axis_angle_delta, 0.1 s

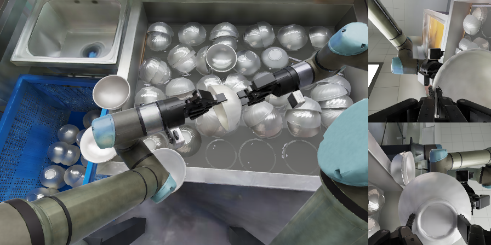R 521 -163 339, -42 91 -7, -2 6 100, 63. L 489 -100 404, 42 -89 -19, -8 17 -98, 5. Camera 246 -47 901, 32 7 -94, 7 -100 -5

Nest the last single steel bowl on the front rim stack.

right position: 0.0 0.0 0.2; rotation: 0.94 0.35 -0.01 1.7; gripper: 2.3
left position: 0.1 -0.2 0.6; rotation: 0.92 0.40 0.00 2.3; gripper: 0.0
